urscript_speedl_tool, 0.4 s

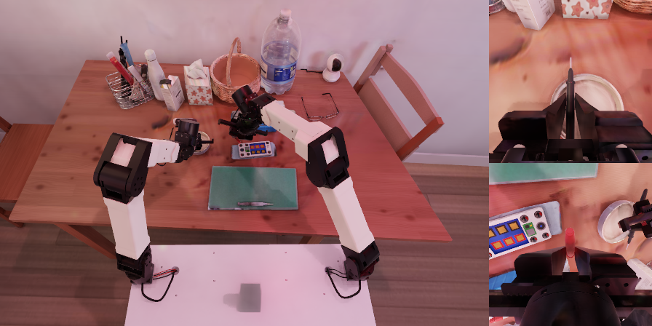R -15 831 604, -35 91 22, -93 -36 3, 11. L -181 882 629, -7 69 72, 100 4 6, 11. Camera 923, 2 86 51, 100 -2 0

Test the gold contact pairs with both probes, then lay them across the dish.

speedl(in_tool([0.000, 0.001, -0.001, 0.00, 0.00, 0.00]), a=5) # right
rq_move(255) # right
speedl(in_tool([-0.018, 0.001, 0.015, 0.00, 0.00, -0.01]), a=5) # left
rq_move(255) # left
